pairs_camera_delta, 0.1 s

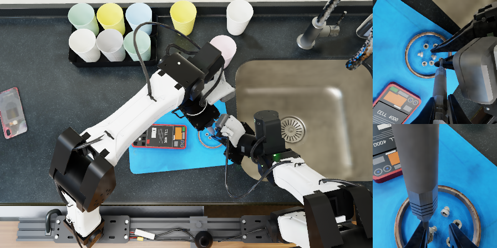R 88 37 875, -69 -18 71, 46 -85 24, 21. L 50 -5 786, 32 41 86, 53 67 -52, 14. Camera 887, -1 -26 -96

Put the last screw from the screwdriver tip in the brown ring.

R: position x=-2 y=-2 z=+1 rotation rx=+0.0 ry=-0.1 rz=-0.1 grip=-16 | L: position x=-2 y=+0 z=+1 rotation rx=+0.1 ry=-0.2 rz=+0.4 grip=-14
